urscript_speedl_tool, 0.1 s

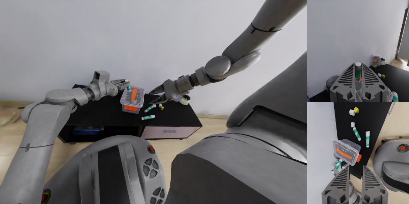R 86 330 392, -54 81 24, 27 44 -86, 49. L -88 342 518, 52 11 85, 85 -6 -52, 24. Base. Head -32 48. Camera 873, 20 66 73, 96 -28 0

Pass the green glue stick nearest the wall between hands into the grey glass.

speedl(in_tool([0.016, -0.001, -0.012, -0.04, 0.05, -0.08]), a=5) # right
rq_move(148) # right
speedl(in_tool([-0.009, -0.121, 0.078, 0.20, -0.36, -0.01]), a=5) # left
rq_move(255) # left
set_base([0.000, 0.000, 0.00])
set_head([0.00, 0.00])
